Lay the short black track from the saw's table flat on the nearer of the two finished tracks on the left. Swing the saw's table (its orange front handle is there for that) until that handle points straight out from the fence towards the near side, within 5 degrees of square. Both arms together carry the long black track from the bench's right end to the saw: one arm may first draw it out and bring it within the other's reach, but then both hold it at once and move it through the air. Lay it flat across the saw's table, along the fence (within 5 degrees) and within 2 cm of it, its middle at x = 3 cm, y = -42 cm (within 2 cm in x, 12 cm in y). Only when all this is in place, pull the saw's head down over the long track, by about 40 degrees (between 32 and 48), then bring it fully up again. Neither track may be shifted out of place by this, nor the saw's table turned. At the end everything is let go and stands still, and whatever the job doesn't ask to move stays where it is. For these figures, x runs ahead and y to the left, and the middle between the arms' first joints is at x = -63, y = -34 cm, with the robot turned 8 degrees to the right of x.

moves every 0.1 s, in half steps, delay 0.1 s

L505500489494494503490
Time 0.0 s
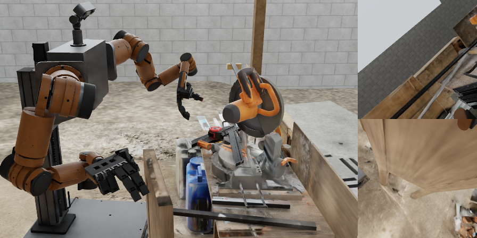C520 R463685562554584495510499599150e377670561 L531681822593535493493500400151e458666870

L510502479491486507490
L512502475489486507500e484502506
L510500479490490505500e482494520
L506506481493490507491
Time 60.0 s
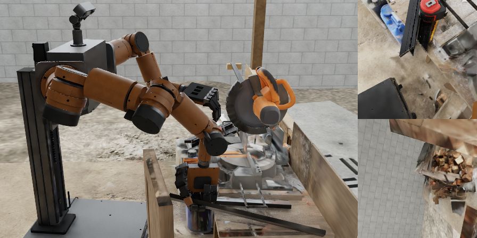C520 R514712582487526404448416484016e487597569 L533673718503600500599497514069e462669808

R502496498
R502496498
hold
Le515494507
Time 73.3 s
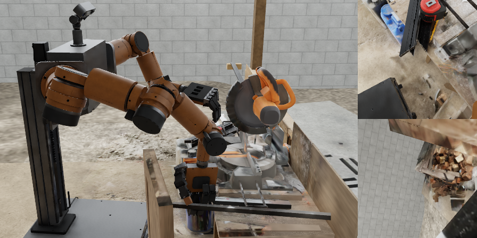C520 R514712584490526404448416483012e487597571 L533673718503600500599497515069e465668809

R502496498
hold
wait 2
R504490496502498496500
R507480491501496494500
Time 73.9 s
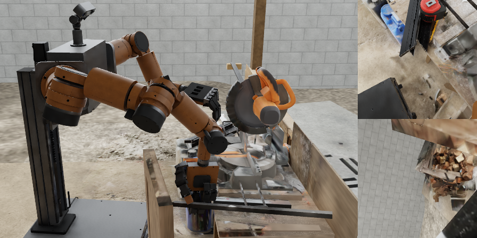C520 R514711583490526404448417482012e487595569 L533673718503600500599497515069e465668809

R509476489501496494500
R509476491503494494500
R509476491504494496500
R509476489502496496500
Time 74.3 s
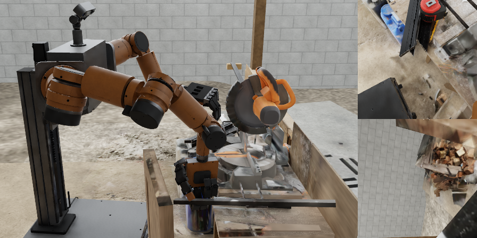C520 R516706581496528404445419479012e486590565 L533673718503600500599497515069e465668809

R509476489501496494500
R507480491501496494500
R509484491502492496500
R513482489502488498500
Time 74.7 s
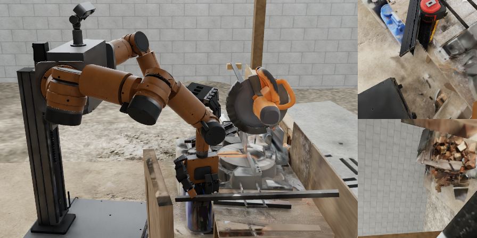C520 R518701579502530405442422474012e484585561 L533673718503600500599497515069e465668809

R515482486502488498500
R515482486502488496500
R509486489502490498500
R513490489502486500500
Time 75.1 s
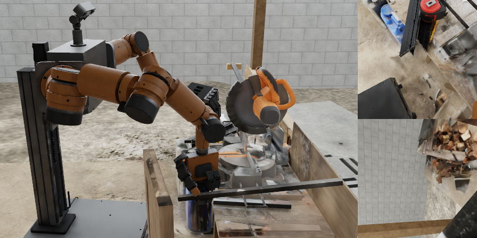C520 R521698576511531405443424469012e483583558 L533673718503600500599497515069e465668809

R518492484500480500500
R518494482500480500500
R511496489500488500500
R511496489500488500500e498492502
